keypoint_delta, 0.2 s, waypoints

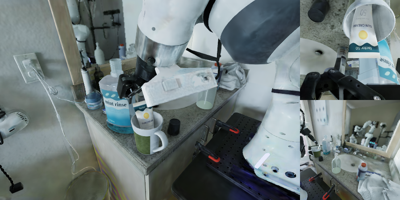R -18 200 362, -19 86 48, -91 4 -42, 88. Camera 379, -1 50 87, 100 1 0

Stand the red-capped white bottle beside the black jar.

R560466557498509491502507481
